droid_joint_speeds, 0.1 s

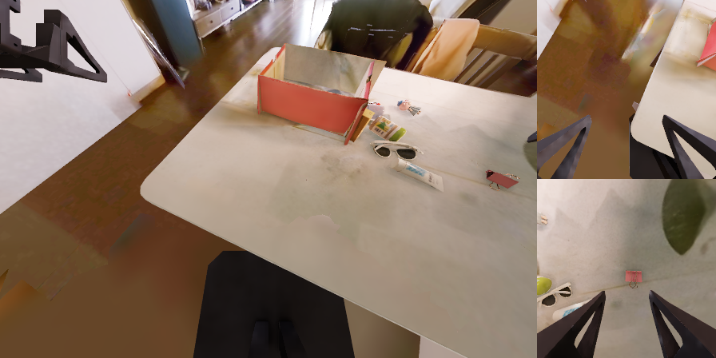R joints -111 92 106 -118 -85 -61 84, 414 -504 112, 20 -12 -97, -58 -82 -1, 62. L joints 85 -74 -65 132 78 56 -89, 477 333 195, 51 0 -86, 1 -100 0, 99. Torso joints 160. Base. Camera 217 26 328, 50 -1 -87, 0 -100 1

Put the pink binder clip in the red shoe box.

[0.03, 0.01, 0.06, 0.01, -0.09, 0.00, -0.13, 0.37, 0.00, 0.00, 0.00, 0.00, 0.00, 0.00, 0.00, 0.01, 0.000, 0.000, 0.000, 0.00]
